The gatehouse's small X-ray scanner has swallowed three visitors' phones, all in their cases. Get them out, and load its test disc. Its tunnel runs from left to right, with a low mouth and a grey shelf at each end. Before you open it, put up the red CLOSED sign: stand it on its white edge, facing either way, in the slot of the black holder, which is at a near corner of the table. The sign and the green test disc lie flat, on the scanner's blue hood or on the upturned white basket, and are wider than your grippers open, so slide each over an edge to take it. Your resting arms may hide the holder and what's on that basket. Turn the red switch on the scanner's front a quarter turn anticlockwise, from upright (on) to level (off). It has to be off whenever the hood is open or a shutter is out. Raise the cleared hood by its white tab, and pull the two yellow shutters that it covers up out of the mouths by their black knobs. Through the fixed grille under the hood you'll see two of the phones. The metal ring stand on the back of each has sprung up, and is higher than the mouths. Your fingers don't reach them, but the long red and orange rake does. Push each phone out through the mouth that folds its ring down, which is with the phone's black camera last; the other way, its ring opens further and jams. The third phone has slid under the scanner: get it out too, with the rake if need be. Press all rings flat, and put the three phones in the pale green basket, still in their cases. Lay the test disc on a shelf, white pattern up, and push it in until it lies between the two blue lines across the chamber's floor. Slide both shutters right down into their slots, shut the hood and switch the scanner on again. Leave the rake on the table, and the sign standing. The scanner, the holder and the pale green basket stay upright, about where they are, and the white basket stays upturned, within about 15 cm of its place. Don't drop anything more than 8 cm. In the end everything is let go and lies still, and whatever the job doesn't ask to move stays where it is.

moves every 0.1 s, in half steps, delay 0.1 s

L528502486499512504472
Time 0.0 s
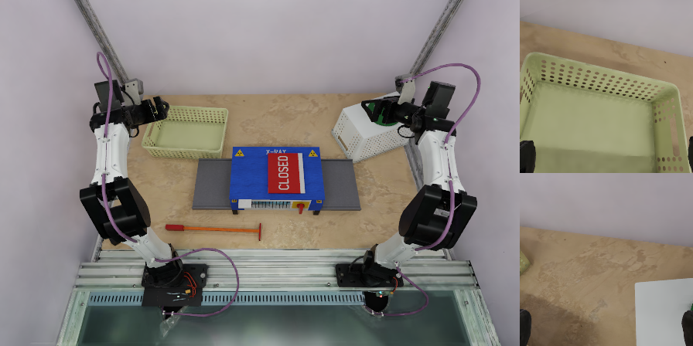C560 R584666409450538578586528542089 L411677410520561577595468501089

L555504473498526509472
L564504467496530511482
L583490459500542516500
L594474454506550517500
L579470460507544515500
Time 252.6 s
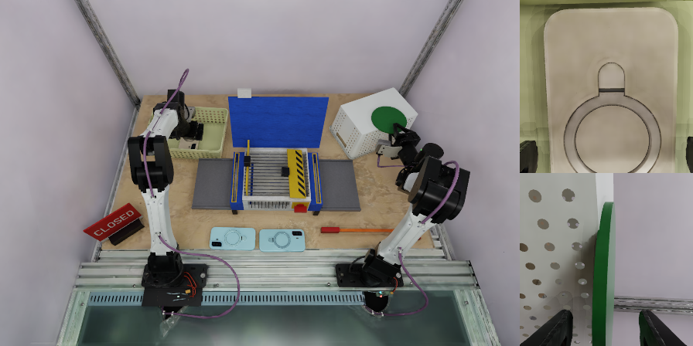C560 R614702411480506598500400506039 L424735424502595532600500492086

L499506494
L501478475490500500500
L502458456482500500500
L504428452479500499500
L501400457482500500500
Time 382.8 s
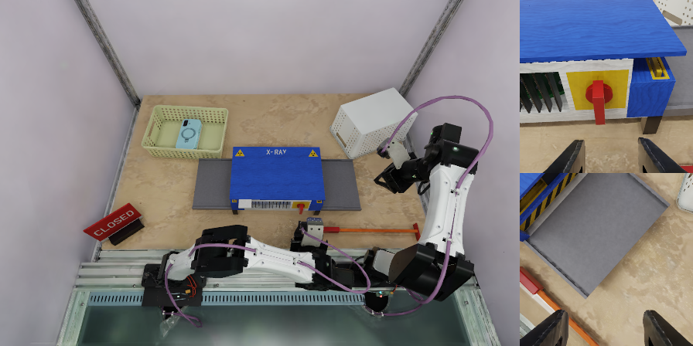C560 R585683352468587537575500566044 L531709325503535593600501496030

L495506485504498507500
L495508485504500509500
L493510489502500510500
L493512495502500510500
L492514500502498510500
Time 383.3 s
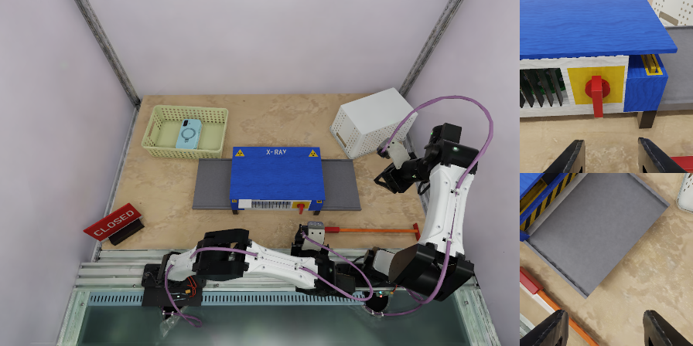C560 R585683352468587537575500566044 L531708322504535594600500496030

L492516502502498510500
L492514502502498510500
L492516502502498510500
L494514501502500508500
L496508501
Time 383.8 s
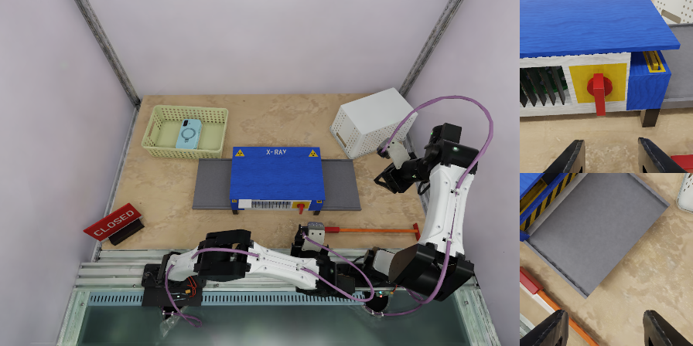C560 R585683352468587537575500566044 L531709322502535594600503496030

hold
hold
hold
hold
hold
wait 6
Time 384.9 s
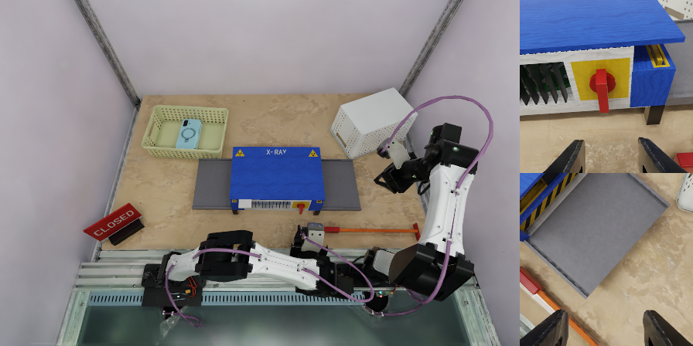C560 R585683352468587537575500566044 L530710322502535594600505496030

hold
hold
hold
hold
hold
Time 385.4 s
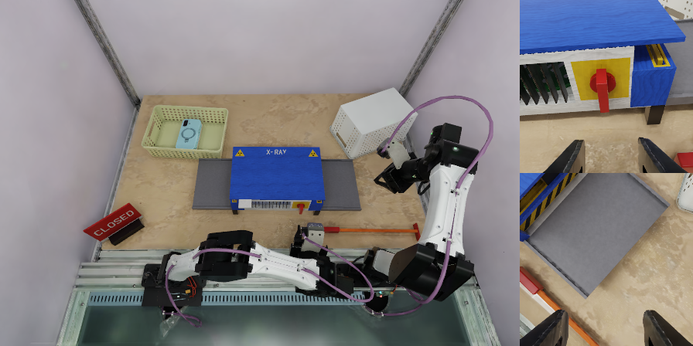C560 R585683352468587537575500566044 L530710322502535594600505496030

done
